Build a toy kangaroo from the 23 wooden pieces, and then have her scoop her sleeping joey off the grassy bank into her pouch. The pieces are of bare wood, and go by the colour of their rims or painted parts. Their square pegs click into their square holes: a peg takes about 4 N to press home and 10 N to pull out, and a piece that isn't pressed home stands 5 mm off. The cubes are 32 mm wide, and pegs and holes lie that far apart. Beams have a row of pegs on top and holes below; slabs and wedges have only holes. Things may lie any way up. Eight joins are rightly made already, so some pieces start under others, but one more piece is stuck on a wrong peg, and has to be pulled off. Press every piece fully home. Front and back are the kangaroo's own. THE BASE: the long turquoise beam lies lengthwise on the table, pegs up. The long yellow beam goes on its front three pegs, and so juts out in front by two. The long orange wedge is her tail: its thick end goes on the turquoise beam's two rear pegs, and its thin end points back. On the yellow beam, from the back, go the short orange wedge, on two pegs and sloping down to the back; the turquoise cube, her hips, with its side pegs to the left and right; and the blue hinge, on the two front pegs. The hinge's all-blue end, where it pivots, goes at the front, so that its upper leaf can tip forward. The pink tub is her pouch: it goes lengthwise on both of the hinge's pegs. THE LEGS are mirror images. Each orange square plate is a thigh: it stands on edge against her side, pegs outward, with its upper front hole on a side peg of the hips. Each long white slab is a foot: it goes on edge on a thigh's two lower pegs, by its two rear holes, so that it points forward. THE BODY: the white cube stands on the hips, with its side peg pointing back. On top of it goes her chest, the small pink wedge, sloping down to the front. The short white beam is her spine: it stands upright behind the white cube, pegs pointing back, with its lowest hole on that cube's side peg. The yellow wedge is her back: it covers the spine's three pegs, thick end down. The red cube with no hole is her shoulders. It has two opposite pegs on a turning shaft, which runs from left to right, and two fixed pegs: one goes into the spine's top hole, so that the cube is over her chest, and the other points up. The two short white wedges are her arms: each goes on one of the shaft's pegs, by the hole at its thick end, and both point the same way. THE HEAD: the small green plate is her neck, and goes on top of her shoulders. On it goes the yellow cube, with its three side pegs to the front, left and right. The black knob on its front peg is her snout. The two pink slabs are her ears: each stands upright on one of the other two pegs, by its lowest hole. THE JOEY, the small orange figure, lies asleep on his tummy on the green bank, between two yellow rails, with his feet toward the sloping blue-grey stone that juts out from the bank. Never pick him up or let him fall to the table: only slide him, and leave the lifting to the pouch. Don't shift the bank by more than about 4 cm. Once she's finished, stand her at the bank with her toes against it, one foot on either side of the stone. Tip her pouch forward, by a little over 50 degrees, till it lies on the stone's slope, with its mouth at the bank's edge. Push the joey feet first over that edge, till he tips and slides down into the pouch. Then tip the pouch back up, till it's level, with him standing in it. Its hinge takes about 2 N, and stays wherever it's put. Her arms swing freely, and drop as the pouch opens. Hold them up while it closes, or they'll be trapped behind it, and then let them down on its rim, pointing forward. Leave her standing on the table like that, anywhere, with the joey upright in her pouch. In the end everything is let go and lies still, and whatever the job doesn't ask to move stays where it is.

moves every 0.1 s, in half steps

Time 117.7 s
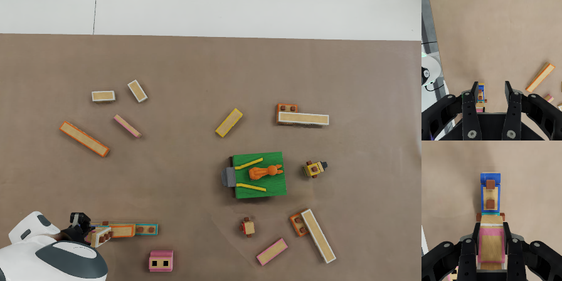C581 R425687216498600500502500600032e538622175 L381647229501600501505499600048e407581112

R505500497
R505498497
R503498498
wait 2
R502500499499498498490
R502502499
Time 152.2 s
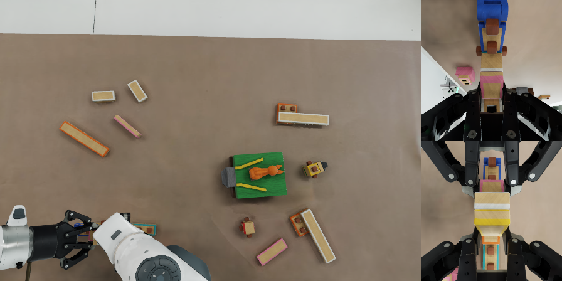C581 R439689216450587502503499600031e568589169 L433688215570572499503498600032e401580114

R506500498499500506490 L508498497e512498506
R506500498499500506490 L508498497
R507500500499500506490 L509498499
R507500500499500506490 L510498500
R508500502 L510498500
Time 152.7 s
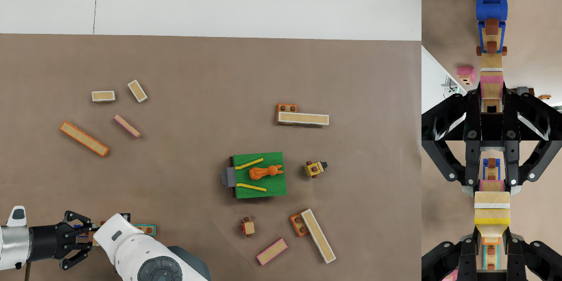C581 R439690215449586502503500600031e569589169 L433688215570571499503499600032e402580114

R508500502 L508498502
R511502502 L504498502501500497490
R514504503501500497490 L499500503
R514504503 L495500503
R514504503 L492502503500498500490
R514504503 L492502503
R514504503 L492502503
R514504503 L492502503
R514504503 L492502503
R514504503 L492502503
R514504503 L492502503
R514504503 L492502503
R514504503 L492502503
R508496497501500497490 L495508503
R502488489500500500490 L498514501500500500490
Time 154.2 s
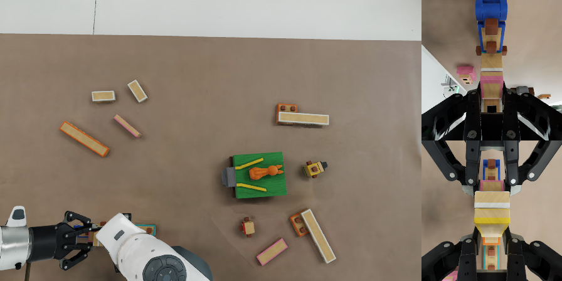C581 R439689215448585502503500600031e569589170 L433687215571571499503499600032e402580114

R502490489500500500516 L498514501500500500516
R502490489500500500516 L498514501500500500516
R506484491500500500516 L498512501500500500516
R508480494500500500511 L498510501500500500509
R518462495 L494502499
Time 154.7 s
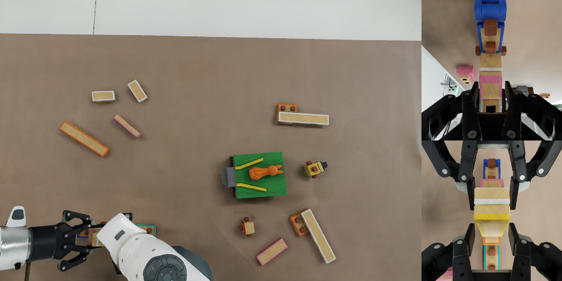C581 R439690215448585501503500600047e570589169 L433688215571570499502499600048e402580114

R529446497 L490494500
R548424496 L478478500
R569410494501500494500 L466462500
R591396491502500489500 L467436501505506507500
R605388490503500486500 L472416498506512513500
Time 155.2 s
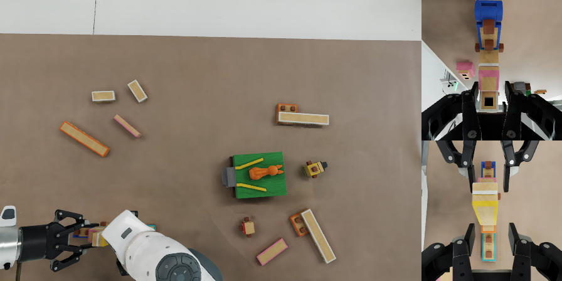C581 R446678217447585500503501600047e576584163 L430683216573568500502498600048e403581114

R617382487503500483500 L500394493513516518500
R625380487503500483500 L525380490516518523500
R627382487503500483500 L551378486519520528500e522544402
R630382488503500483500 L569382484522524531500e517544408
R622400491503502483500 L577410481520524532505
